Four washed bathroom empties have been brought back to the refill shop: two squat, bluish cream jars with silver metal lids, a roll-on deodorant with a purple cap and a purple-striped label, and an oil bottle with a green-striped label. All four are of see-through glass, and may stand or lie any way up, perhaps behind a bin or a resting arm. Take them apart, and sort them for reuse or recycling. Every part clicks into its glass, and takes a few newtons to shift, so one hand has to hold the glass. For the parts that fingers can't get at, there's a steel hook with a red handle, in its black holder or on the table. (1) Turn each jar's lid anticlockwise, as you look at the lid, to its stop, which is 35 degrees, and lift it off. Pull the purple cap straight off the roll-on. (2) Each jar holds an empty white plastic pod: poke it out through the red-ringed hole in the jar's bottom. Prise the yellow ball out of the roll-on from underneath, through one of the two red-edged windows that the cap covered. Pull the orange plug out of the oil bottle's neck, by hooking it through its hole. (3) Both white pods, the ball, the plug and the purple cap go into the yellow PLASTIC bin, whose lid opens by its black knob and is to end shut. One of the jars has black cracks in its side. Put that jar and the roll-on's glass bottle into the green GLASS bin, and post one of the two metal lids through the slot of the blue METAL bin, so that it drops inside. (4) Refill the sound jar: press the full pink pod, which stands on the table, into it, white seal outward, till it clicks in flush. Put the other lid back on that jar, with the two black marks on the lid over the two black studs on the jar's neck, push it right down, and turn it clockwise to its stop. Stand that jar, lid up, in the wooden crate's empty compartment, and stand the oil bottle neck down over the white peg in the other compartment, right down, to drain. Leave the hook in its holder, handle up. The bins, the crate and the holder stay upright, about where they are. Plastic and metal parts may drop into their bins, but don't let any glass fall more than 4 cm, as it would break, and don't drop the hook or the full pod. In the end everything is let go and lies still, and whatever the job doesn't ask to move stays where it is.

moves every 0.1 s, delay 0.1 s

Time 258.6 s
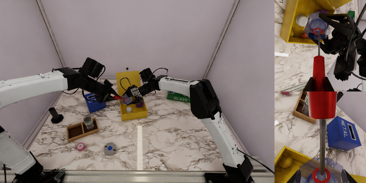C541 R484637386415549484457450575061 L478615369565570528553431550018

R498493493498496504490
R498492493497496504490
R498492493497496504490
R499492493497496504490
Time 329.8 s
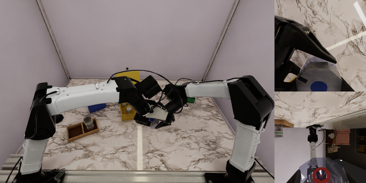C541 R519630342421539453551501414061 L521623342546588516456537418058

R498494498497500504490 L499527499504524510490
R500499499497500502490 L500525498504524509490
R501504498497500501490 L501524497506526509490
R502506497497500499490 L502521496506527508490
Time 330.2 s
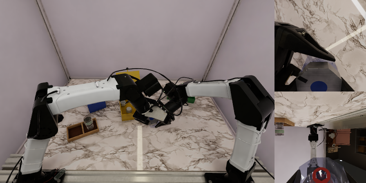C541 R519629342421539454551502414061 L521623342545588514446539425058

R503509498497501498490 L502519497506525507490
R504510499497501498490 L503518497504520506490
R505512499497501497490 L503517498504520506490
R506515500497501496490 L504515498505523506490
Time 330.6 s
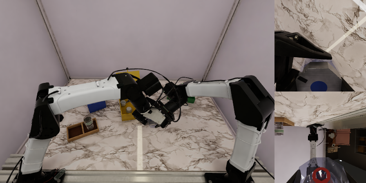C541 R519629342421539454551502414061 L520622342544589513435541436058

R506515500497501496490 L504515498505523506490
R506515500497501496490 L503515498505522505490
R506515500497501496490 L503515498503518504490
R505515500497501496490 L503514498502516504490
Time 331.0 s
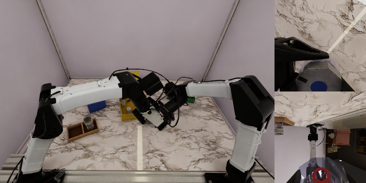C541 R519629342421539454551502414061 L520622341542590512425542449058

R505515500497501496490 L503514498501514504490
R505515500497501496490 L503514498500511503490
R505515499497501496490 L503514498499508502490
R504514499497501496490 L503514498498507502490
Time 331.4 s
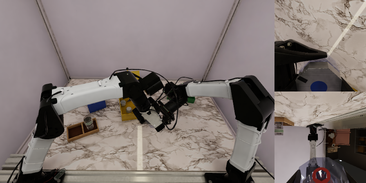C541 R519629342421539453552502414061 L520622341542590511421542455058

R504514498497501496490 L503514498498506502490
R503513499497501497490 L503513499498505502490
R502511499498500497490 L501511499499505502490
R501508500 L499508498500504502490
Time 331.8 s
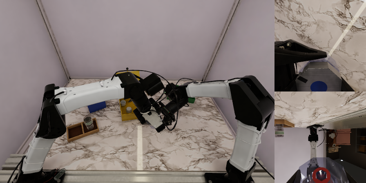C541 R520631342421539454550500414061 L521625342542591509420541456058

R500504499 L498504497500504502490
R500502498 L498502497501503501490
R500501498 L497502498
R500502498 L497502499
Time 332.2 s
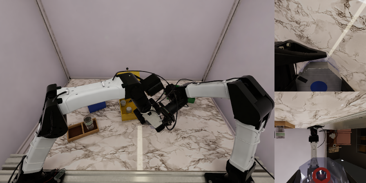C541 R520632342421539454550500413061 L521625342542591508420541456058

R500502498 L497502499
L497501499
L497501498
L497501498
L497500498
L497500499
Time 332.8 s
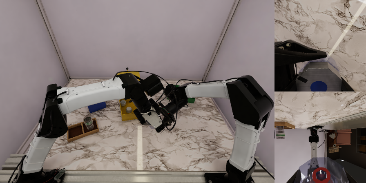C541 R520632342421540454550499413061 L521626342542590508420541456058

R500499498500500499525 L497500498
R500500498500500499525 L497500498
R500499499500500499524 L497500498
R502502505502501498500 L501492501499495499490
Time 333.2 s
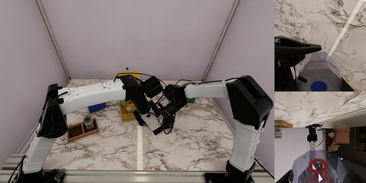C541 R518631339422537450553497415084 L519630341537593505414537465058

R505504509504502498500 L505484504499492495490
R504504509504502498500 L505483505499491495490
R504504509504502498500 L506484505499491495490
R513500508503501497500 L505485505499492495490
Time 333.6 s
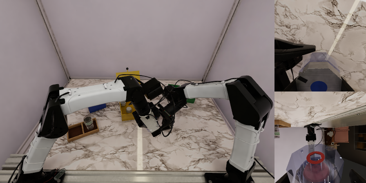C541 R519631340421538451552497414085 L520628341539592506415538463058

R522496506502498497500 L504489504499493496490
R526491507501498498500 L501495502499495498490
R528491507500497498500 L501496501500497499490
R525496509499498498500 L501495501
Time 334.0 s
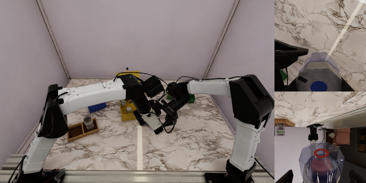C541 R525627345421540454550501414085 L521627341540592507418539459058

R522499512498499498500 L501494501
R519503512502498496460 L485494501500498501490
R517505509507497494460 L468496500498497503490
R511507502506497494474 L468498499498497503490
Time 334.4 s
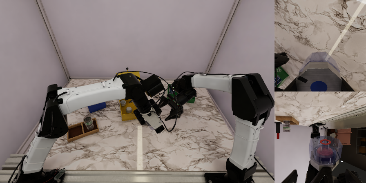C541 R531623350420542457550505413046 L520627341539592506418538457058

R507507502508496493500 L460493498498496503490
R506504504511496493500 L458488501498494502490
R505500508514496493500 L451491501497493503490
R503498510517496493500 L447493500496492504490
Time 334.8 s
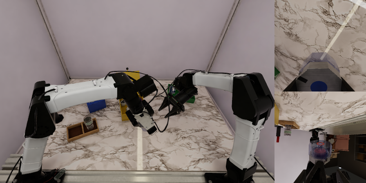C541 R532624352424551459552509415045 L507624340536593506420534451058

R502497512519496493500 L445496498495492505490
R500498513520496493500 L445499496494493506490
R498499515520497493500 L444501493493493507490
R495500516520497493500 L443502492492493508490
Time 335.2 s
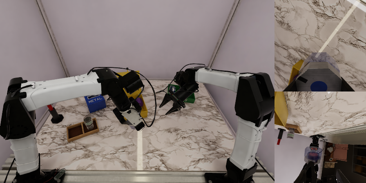C541 R533623356428561467555519418045 L493622340533594507423531444058

R493500516520496493500 L443503490492493508490
R492499517520497493500 L442504488491493508490
R491499519521497493500 L442505486491492508490
R491498519521498493500 L443506485491492508490
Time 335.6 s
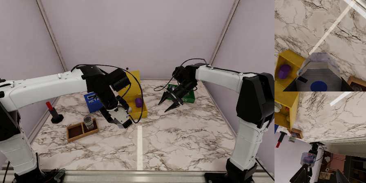C541 R532623360434570475559529424045 L479620339528596506427525436058

R490497520521498493500 L443508485490492508490
R489497521521498493500 L442510485490492509490
R489497521521498493500 L442511485490493509490
R489497522522498493500 L442513485490493509490
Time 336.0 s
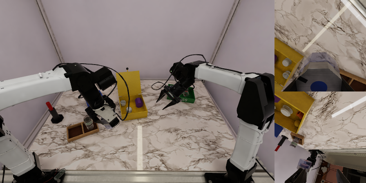C541 R530622364438577484562536430045 L466620338524597505432520429058

R488497522522498493500 L442514484489493509490
R488495523522498494500 L443515484489493509490
R487494524523498494500 L443517485489494509490
R486493525524498494500 L443520485489494509490
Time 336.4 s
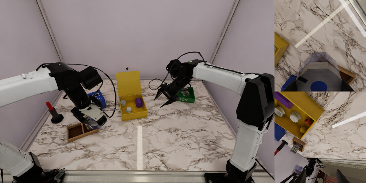C541 R528622368444582495566541437045 L452621338519598504440515421058

R486494525524498494500 L444522486489495508490
R485493526524498495500 L446525489489495508490
R485492527525497495500 L448528492490495507490
R485491528525497495500 L449530494490495507490
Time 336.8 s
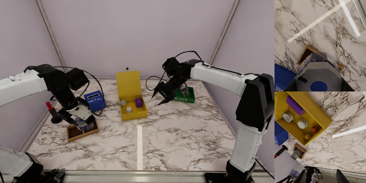C541 R525623373449586509570547446045 L435626340515599501451508413058

R487491524521497496500 L462525492491498506490
R487491524521497496500 L468526499493498504490
R486492524521497496500 L471529505494498503490
R484493525523497495500 L467536511493495503490
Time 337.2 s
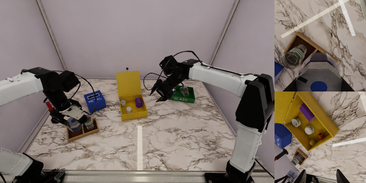C541 R523621376452586518572550453045 L428629342513599501456506410058

R485494522520497496500 L473533506493497503490
R483494525522497495500 L480539508493497503490
R482494529524497494500 L485543508493497501490
R483495528523497495500 L487540506493497501490
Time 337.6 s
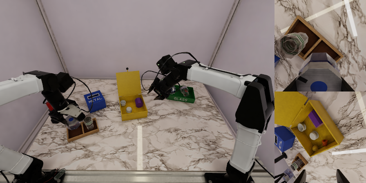C541 R520620380455585529576553462045 L422636349513599502464507407058

R480495531525497494500 L490532500493499501490
R479497534527497492500 L494521493494501501490
R477499537530497491500 L496515488493502501490
R474501539532497490500 L495514484492502501490
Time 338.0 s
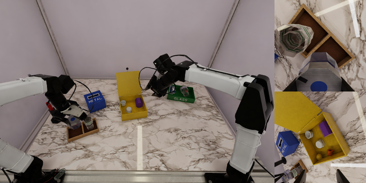C541 R516618385458580543580555475045 L421641353513599504467508406058

R474500540532497490500 L495515482491502501490
R476501541533498489500 L494515482491502502490
R477502540532498489500 L495513483491502501490
R477502539533498488500 L496508488493502501490
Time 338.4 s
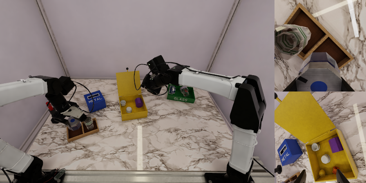C541 R510616395462568563585553495045 L420644351512599500466504406058

R477503537532499488500 L498504492496501500490
R477504536532499488500 L499501494
R477504535532499488500 L500500495
R478503534532499489500 L501499497
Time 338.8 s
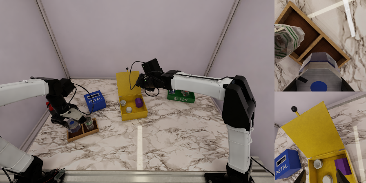C541 R504615402465555576589545509045 L419645349512599497465502406058

R479501534533499489500
R479499533533500489500
R480498532533500490500
R480497531532500490500
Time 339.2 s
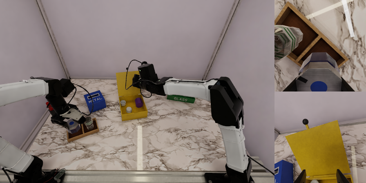C541 R499616412466538586592532522045 L419645349512599497465501406058

R480493531533500491500
R480488530533500492500
R485482523527501495500
R487479520525501497500
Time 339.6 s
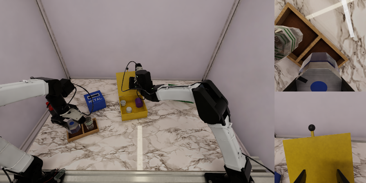C541 R493619420465520592594515532045 L419645349512599497465501406058

R490479516523501498500
R490481517522501499500
R493490515519501498500
R496495514516502498500
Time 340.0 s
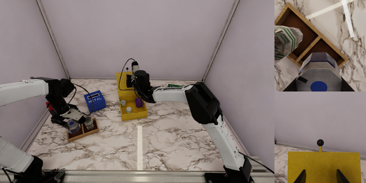C541 R490615423464507593593508535045 L419645349512599497465501406058

R497495513515502498500
R497493512515501499500
R497493512514501499500
R497495510513501499500
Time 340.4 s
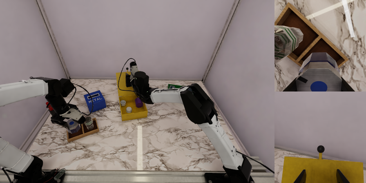C541 R489614427464500593593502536045 L419644349513599497465502406058

R498497507510501500500
R499499504508501501500
R500499501506501502500
R500500501505501502500
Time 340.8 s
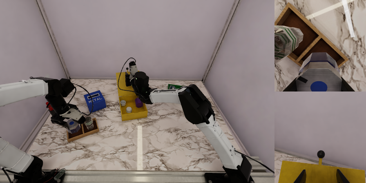C541 R489613428464496593593499536045 L419644349513599497465502406058

R500501501505501502500
R500502502505501502500
R500502501504501502500
R500501501503501502500
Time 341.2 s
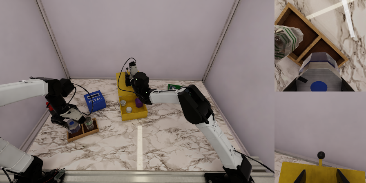C541 R488615428464494593593498536045 L419644349513599497465502406058

R501496500
R501493500
R501494500
R500496500
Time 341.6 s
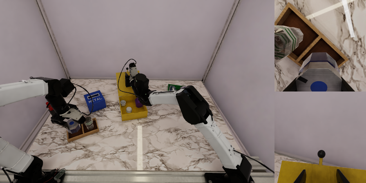C541 R488613428464491593593499536045 L419644349513599497465502406058

hold
hold
hold
hold
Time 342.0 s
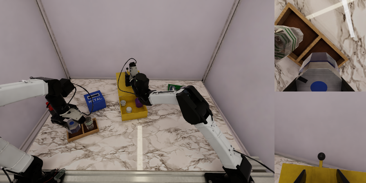C541 R488613428465491593593499535045 L419644349513599497465502406058

hold
R497507507498500497500 L501506500
R494512515496500496500 L503511499
R491513523495500495500 L503511500
R491521527494500494500 L502507502
R492518528495500495500 L502502504
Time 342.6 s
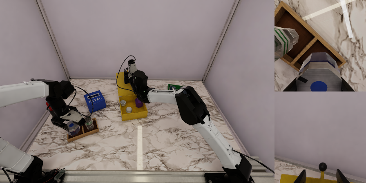C541 R486609435466489593594500534045 L419647348512599496466500406058

R493512527498499498500 L502502504
R494511518498499498500 L502502503
R495512509497498497500 L502502502
R496516503496498496500 L501502502
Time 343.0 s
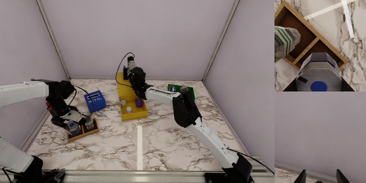C541 R485609440468488594595500533045 L419647348512599497466502406058

R495515501496497497500 L501502501
R495512500497497497500
R495511500498497498500
R496511500498498498460
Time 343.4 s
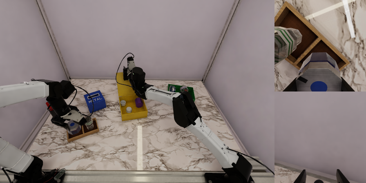C541 R485610440466490594594499534045 L420647349513599498466502406058

R498509501498499499460
R499507501499499499471
R500507501499500499486
R500507501499500499486
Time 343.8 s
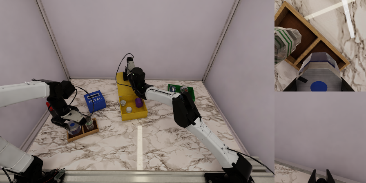C541 R484611440465489593594499535015 L420647348512599497466501406058

R500507501499500499486
R500503494
R500499488498499499490
R502492476497499499490
R505486466495500498490
R507482459495500498490
R506478453496501499490
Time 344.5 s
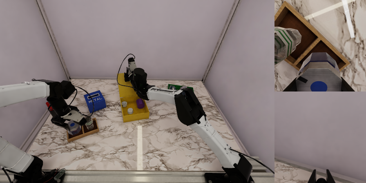C541 R488608433465493593594499535015 L420647348512599497466501406058

R504479448497500499490
R504484446497501499490
R504490445497501499490
R504496445496501499490
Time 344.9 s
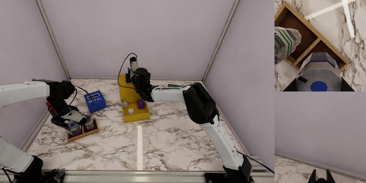C541 R490603421465494593594500535015 L420647348512599497466501406058

R504502444496500499490
R505507443495500498490
R504514443495500498490
R504520444495500498490
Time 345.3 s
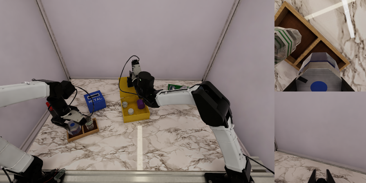C541 R493602409465495594594500535015 L420647348512599497466501406058

R504526446494500498490
R504531448494500498490
R504537450493500498490
R505542451493499498490
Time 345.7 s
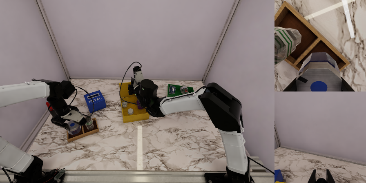C541 R496606394467495594594500534015 L420647348512599497466501406058

R506548454492499498490
R507552456491499497490
R508555461491499497490
R511554465492500497490
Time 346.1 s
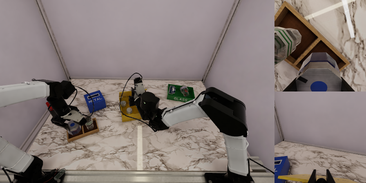C541 R496616383464500593593501536015 L420647348512599497466501406058

R513548471494501498490
R512544474497501499490
R512543478498502499490
R511540481499502499490
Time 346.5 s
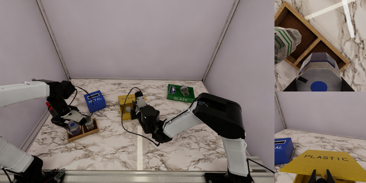C541 R498631374463506593593502537015 L420647348512599497466501406058

R510526486
R510518489501503500490
R509512491501503500490
R509512491501503500490
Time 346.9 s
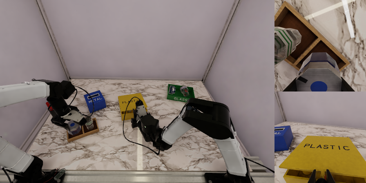C541 R499641372462509592593502538015 L420647348512599497466501406058

R509512491501503500490
R510509491502503500490
R509506492502503500490
R509504492502503500490
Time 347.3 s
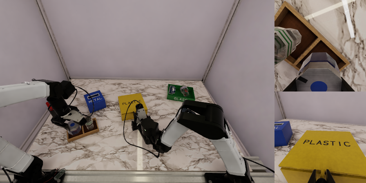C541 R499646371462510592593502538015 L420647348512599497466501406058

R508504492502503500490
R508504492501503500490
R508505492501503500490
R508505492501503500490
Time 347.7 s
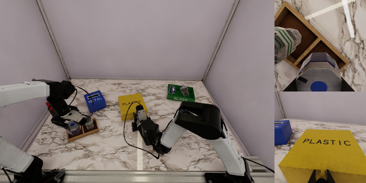C541 R499647371462509592593502538015 L420647348512599497466501406058

R508505492500503499490
R508505493500503499490
R508506493499503499490
R508506493499503499490
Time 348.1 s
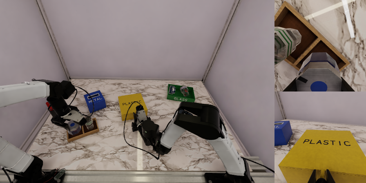C541 R499647371462508592593502538015 L420647348512599497466501406058

R508506493499503499490
R508506493499503499490
R507505494499503499490
R506505497
R505505499
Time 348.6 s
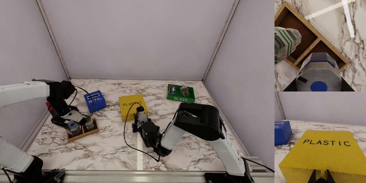C541 R500647370463507593593502537015 L420647348512599497466501406058

R505505500
R504505500
R504505500
R504505500
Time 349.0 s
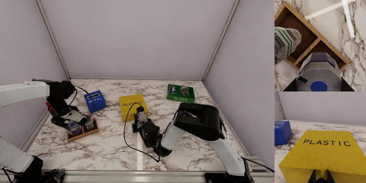C541 R500647369464507593593502536015 L420647348512599497466501406058

R504505500
R504505500
R504505500498501499526 L500502499499500501490
R504505500498501499526 L499505499497500501490
R504505500499501498523 L499507498496500502490
R497495502 L499508498496500502490
R493489502502499503500 L499507499496500502490
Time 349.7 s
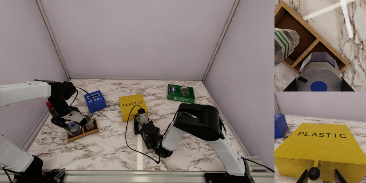C541 R503651369466512593594499534039 L420649348512599493466498406058

R493488502502499504500 L499507500497500501490
R493489502502499504500 L498505500
R493489502502499503500 L498502501
R498488495502499504500 L498500501
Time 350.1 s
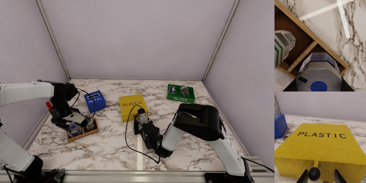C541 R502650369466511594594500534039 L420651348511599491466495406058

R503489488502500503500
R507490484502501503500
R509491486502501503500
R510490489501502503500
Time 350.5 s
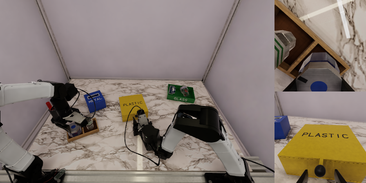C541 R502650365465510593594500535039 L420651348511599491466495406058

R509488491501502503500
R509489490
R508487489501500503500
R508486489501500503500
